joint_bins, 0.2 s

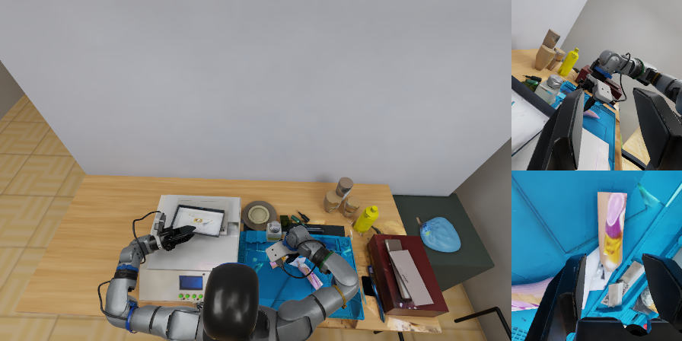R joints -64 -68 59 -12 5 15 75, 259 -153 67, -1 17 -99, 89 46 7, 43. L joints -22 83 -9 9 -98 35 -73, 263 160 244, 24 -95 18, -81 -9 57, 37. Camera -118 -22 1035, 63 -2 -78, 0 -100 3

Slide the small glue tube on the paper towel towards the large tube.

130 136 133 135 123 128 124 135 128 128 128 128 128 128 128 114
